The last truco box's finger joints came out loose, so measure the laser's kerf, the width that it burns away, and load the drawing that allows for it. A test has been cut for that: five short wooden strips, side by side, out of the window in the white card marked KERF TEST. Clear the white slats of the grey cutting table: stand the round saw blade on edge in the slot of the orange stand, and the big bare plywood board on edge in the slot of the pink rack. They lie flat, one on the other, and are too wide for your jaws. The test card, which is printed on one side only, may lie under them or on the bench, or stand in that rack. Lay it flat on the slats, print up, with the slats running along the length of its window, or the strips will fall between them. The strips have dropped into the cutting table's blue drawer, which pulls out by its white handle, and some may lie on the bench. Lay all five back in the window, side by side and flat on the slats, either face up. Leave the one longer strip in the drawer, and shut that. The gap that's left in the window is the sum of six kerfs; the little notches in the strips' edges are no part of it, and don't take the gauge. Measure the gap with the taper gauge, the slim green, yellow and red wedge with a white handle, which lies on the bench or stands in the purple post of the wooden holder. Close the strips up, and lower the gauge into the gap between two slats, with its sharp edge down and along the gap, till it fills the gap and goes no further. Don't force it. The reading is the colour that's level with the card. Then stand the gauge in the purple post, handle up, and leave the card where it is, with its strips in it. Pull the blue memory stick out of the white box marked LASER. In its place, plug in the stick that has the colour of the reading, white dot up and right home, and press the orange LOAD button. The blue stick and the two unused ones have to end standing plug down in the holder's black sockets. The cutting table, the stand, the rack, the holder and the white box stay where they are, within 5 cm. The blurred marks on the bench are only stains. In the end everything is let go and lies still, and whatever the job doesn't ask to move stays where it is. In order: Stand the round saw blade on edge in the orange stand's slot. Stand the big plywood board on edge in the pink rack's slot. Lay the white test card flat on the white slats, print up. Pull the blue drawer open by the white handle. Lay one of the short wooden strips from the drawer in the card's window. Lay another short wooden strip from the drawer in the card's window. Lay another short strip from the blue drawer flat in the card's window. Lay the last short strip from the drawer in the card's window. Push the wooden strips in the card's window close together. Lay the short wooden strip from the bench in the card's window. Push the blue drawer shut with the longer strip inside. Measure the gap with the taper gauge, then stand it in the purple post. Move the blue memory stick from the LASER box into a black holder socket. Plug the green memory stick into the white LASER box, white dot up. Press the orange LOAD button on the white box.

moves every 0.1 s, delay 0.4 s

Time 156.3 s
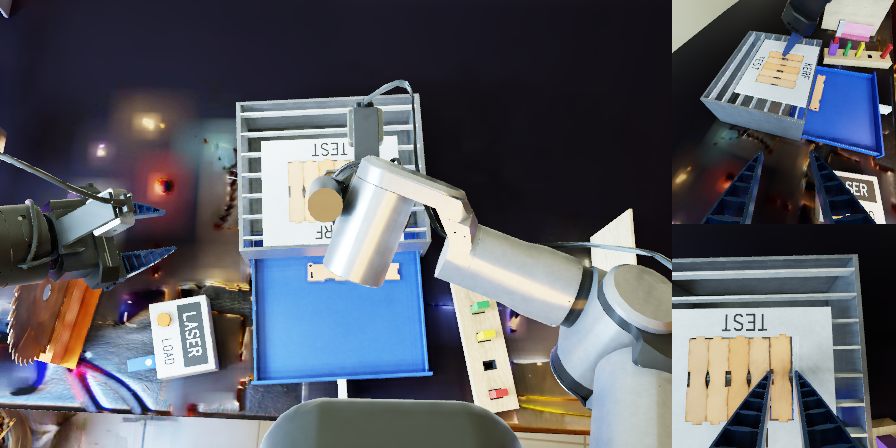C575 R511757333497591542600500506019e570690274 L449740312575560526533500406045e383674234

R515502502
R512504502
R507507501
R503507501
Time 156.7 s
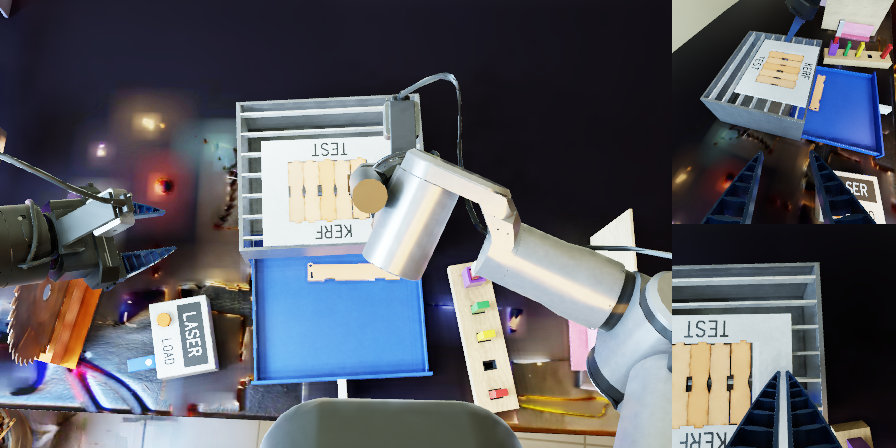C575 R522757335498591542600499506003e578689273 L449740312575560526533500406045e383674234

R501507501
R500507499
R500505499
R498503499
